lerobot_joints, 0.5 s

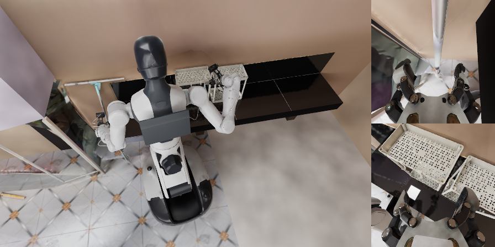R joints -125 -62 168 -129 2 -38 79, 249 -459 346, 76 28 -58, 35 -94 0, 120. L joints 90 -74 -107 -63 90 -22 -1, 411 475 -41, 82 3 -57, -5 -99 -13, 101. Camera -772 68 1480, 52 -16 -84, -31 -95 -1
{"right_j1.pos": -125.2, "right_j2.pos": -61.8, "right_j3.pos": 168.2, "right_j4.pos": -129.0, "right_j5.pos": 2.3, "right_j6.pos": -37.6, "right_j7.pos": 79.5, "right_grip.pos": 100, "left_j1.pos": 89.6, "left_j2.pos": -73.8, "left_j3.pos": -106.7, "left_j4.pos": -62.9, "left_j5.pos": 89.5, "left_j6.pos": -21.8, "left_j7.pos": -1.3, "left_grip.pos": 84}

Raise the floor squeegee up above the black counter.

{"right_j1.pos": -125.2, "right_j2.pos": -61.8, "right_j3.pos": 168.2, "right_j4.pos": -129.0, "right_j5.pos": 2.3, "right_j6.pos": -37.6, "right_j7.pos": 79.5, "right_grip.pos": 100, "left_j1.pos": 86.7, "left_j2.pos": -74.7, "left_j3.pos": -106.1, "left_j4.pos": -58.6, "left_j5.pos": 90.4, "left_j6.pos": -19.5, "left_j7.pos": 1.3, "left_grip.pos": 81}
